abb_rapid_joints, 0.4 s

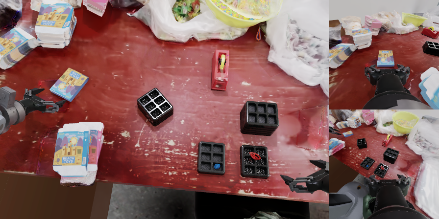R joints -47 -15 -27 122 76 -18 -5, 363 -353 165, 49 29 -82, 50 -87 -1, 101. L joints 11 -21 69 -65 -80 -3 19, 598 464 46, 71 -30 -64, -39 -92 0, 102. Camera 101 5 1010, 44 4 -90, 10 -100 0
T_ROB_R: MoveAbsJ [-46.7,-15.0,-26.6,122.4,76.4,-17.6,-5.5], vmax, fine, tool0;
T_ROB_R: g_MoveTo 101.0;
T_ROB_L: MoveAbsJ [10.8,-20.5,68.8,-65.5,-80.1,-2.7,19.4], vmax, fine, tool0;
T_ROB_L: g_MoveTo 101.6;

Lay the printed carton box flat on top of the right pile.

T_ROB_R: g_MoveTo 101.7;
T_ROB_L: MoveAbsJ [11.0,-24.5,68.9,-60.3,-79.5,-3.3,21.5], vmax, fine, tool0;
T_ROB_L: g_MoveTo 101.8;
